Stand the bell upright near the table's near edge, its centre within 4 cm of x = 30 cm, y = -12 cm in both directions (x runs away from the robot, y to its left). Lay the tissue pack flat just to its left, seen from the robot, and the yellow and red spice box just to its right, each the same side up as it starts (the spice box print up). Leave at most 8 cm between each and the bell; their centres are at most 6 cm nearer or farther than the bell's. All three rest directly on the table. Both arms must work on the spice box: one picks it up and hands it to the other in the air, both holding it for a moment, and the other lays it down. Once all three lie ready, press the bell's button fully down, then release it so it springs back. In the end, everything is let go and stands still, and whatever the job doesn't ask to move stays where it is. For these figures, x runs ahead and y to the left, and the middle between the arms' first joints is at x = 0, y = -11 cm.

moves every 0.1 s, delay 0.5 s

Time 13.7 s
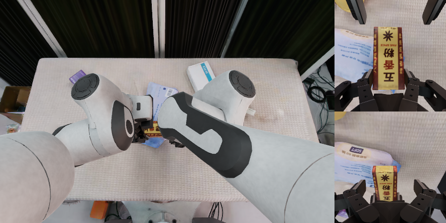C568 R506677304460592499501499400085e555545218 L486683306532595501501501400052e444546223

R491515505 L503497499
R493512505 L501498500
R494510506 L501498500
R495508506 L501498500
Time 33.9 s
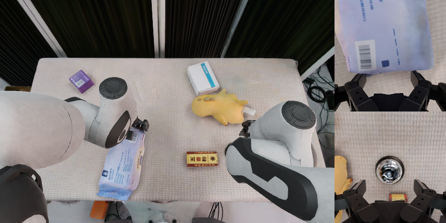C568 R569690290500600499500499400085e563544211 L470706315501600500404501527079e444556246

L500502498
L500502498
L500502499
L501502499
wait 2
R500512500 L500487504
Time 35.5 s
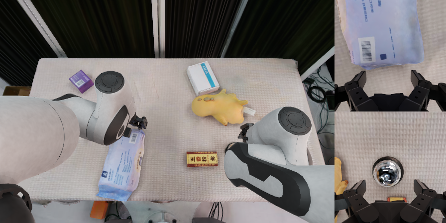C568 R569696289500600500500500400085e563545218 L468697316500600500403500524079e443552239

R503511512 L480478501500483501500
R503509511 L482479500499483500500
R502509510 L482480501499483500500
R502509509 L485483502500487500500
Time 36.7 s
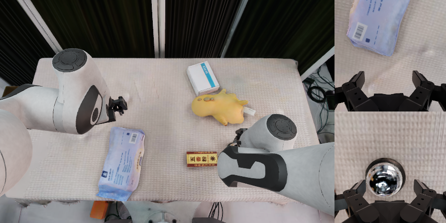C568 R569706288500600499499499400085e563548231 L452680318501600500402501479085e439546225

L494490502499494501500
L496492502500496501500
R499498499 L497493503500496500500
R499498499 L497494503500497500500
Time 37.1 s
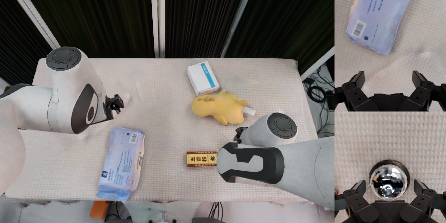C568 R569708290500600499500499400085e563549233 L450678317501600500404501472085e438546223

R499498499 L497494503500497501500
R499498499 L496494503
R499498499 L496494503
R499498499 L496494503
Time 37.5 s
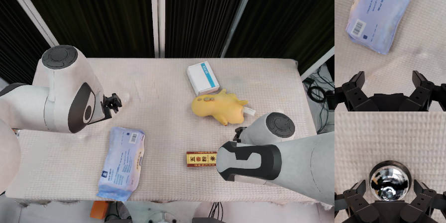C568 R569709290500600499500499400085e563550235 L449677317501600500405501470085e438546222

R499498499 L496494503
R500498499 L496494503
R500498499 L497494503
R501498499 L498495503
R501498499 L499497503
R501498499 L500498503
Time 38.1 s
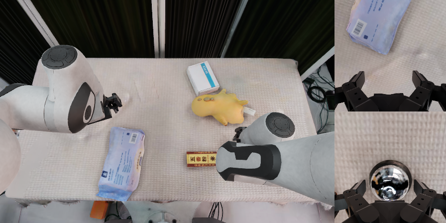C568 R569708291500600499500499400085e563550235 L449677317501600500405501469085e438546222

R501498499 L501499503
R501498499 L501499503
R501498499 L501499503
R501498499 L500499503
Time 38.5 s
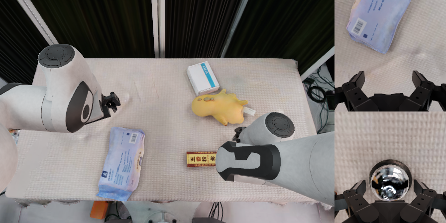C568 R569709291500600499500499400085e562550235 L448676317501600500405501467085e438545221

R501498499 L500499503
R501498499 L500499503
R500498499 L500499503
R500498499 L500499503
R500498499 L499499503
R500498499 L499500503
R500498499 L499500503
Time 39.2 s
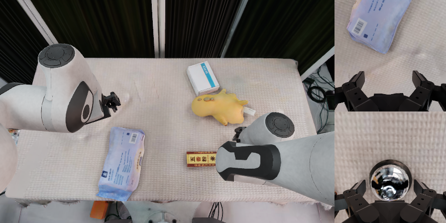C568 R569708291500600499500499400085e562550235 L448676317501600500406501467085e438545221

R500498499 L499501502
R500498499 L499501502
R499498498 L499501502
R499499498 L499501501
R499499498 L499502501
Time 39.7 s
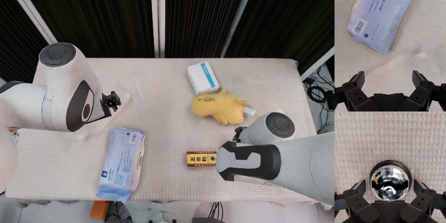C568 R569708291500600499500499400085e563550235 L449676318501600500406501467085e438545221

L499502501
R499500499500500500494 L499502501
R499500499500500500494 L499502501
R500500498500500500490 L499502501
R500500498500500500495 L500502501
R500500499500500500490 L500502501
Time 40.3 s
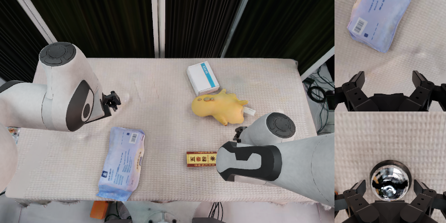C568 R569708291500600500500500400085e563549234 L449675318500600500405500467085e438545221

R499500499500500500495 L500502501
R499500499500500500490 L500502501
R499500499500500500494 L500502501
R499500499500500500465 L500502501
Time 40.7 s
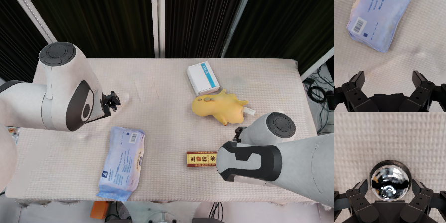C568 R569708290500600500500500400074e563549234 L448675318500600500405500468085e438545221

R500500499500500500468 L500502501
R500500500500500500460 L501502501
R500500500500500500460 L501502501
R499476500500500500460 L501502501
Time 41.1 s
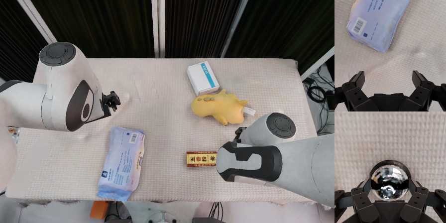C568 R569708290500600500500500400066e563549234 L448675318500600500405500468085e438545221

R498452500 L501502501
R488434498
R478423496
R461428491
